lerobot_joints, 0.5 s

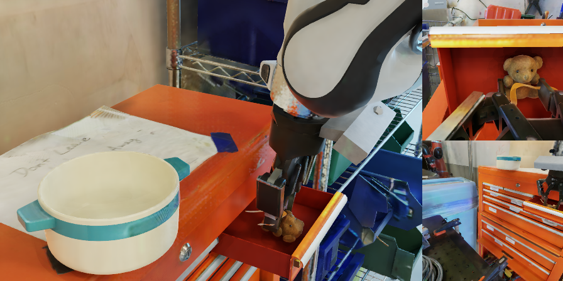R joints -10 26 -1 -117 6 149 -22, 625 -115 220, 14 1 -99, -10 99 0, 43. Camera 346 432 619, 53 -74 -43, -81 -58 0
{"j1.pos": -9.6, "j2.pos": 25.5, "j3.pos": -1.3, "j4.pos": -116.8, "j5.pos": 5.6, "j6.pos": 148.9, "j7.pos": -21.5, "grip.pos": 49}

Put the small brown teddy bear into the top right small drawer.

{"j1.pos": -9.9, "j2.pos": 25.7, "j3.pos": -1.1, "j4.pos": -116.5, "j5.pos": 6.0, "j6.pos": 148.8, "j7.pos": -21.8, "grip.pos": 65}
